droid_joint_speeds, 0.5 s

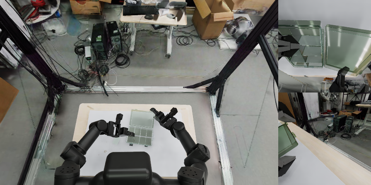R joints -29 -27 46 -53 -119 24 -4, 530 -145 68, 59 56 -59, -43 -40 -81, 80. L joints -28 23 -44 -63 83 60 -1, 351 14 53, -4 -74 -68, -4 -68 74, 0. Camera 45 -39 1329, 47 1 -88, 2 -100 0

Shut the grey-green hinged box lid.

[-0.16, -0.17, -0.03, -0.13, 0.11, 0.62, -0.04, 0.25, 0.00, 0.00, 0.00, 0.00, 0.00, 0.00, 0.01, 1.00]
